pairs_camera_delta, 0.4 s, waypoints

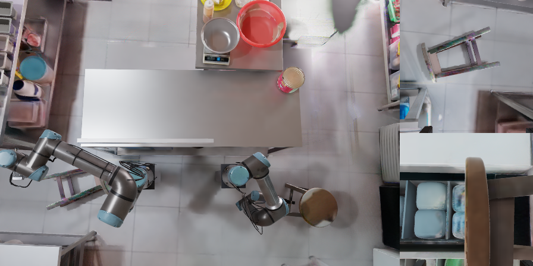R 723 543 2244, 98 18 2, -5 16 99, 88. L -871 153 1480, -24 15 96, -97 -2 -24, 88. Camera 2736, 4 -15 -99

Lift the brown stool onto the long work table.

R: position x=+99 y=+18 z=+9 rotation rx=+0.5 ry=+0.6 rz=+1.0 | L: position x=+0 y=+0 z=+0 rotation rx=-0.1 ry=+0.0 rz=+0.0
